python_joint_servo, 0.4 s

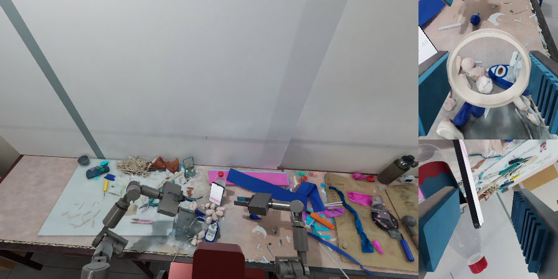R joints 135 -98 91 68 56 -85 -32, 477 -105 143, 24 90 -38, -78 41 47, 37. L joints -121 -69 119 -106 -79 80 43, 402 128 206, 0 -84 -54, -100 -1 0, 49. Camera -57 12 1205, 67 5 -74, 7 -100 0
right.servo_j([2.358, -1.704, 1.594, 1.187, 0.983, -1.477, -0.553])
right.gripper.move(0.037)
left.servo_j([-2.105, -1.196, 2.074, -1.848, -1.385, 1.389, 0.754])
left.gripper.move(0.049)

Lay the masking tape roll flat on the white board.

right.servo_j([2.385, -1.761, 1.517, 1.019, 0.898, -1.282, -0.845])
right.gripper.move(0.032)
left.servo_j([-2.221, -1.074, 2.208, -1.915, -1.225, 1.596, 0.572])
left.gripper.move(0.043)
